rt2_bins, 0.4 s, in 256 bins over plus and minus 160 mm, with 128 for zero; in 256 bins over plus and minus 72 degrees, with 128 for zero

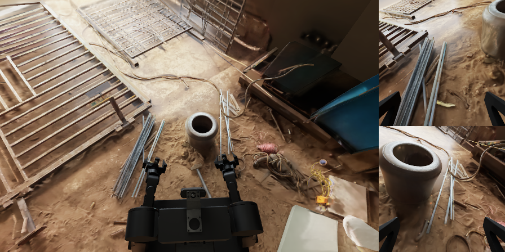R 436 -240 305, 93 -3 -36, 9 -95 30, 99. L 437 212 295, 93 -3 -38, -14 -95 -28, 99. Camera -111 28 1559, 53 -3 -85, -5 -100 0

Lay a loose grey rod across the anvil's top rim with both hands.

0 123 146 128 119 123 144 131 133 147 109 126 139 127 121
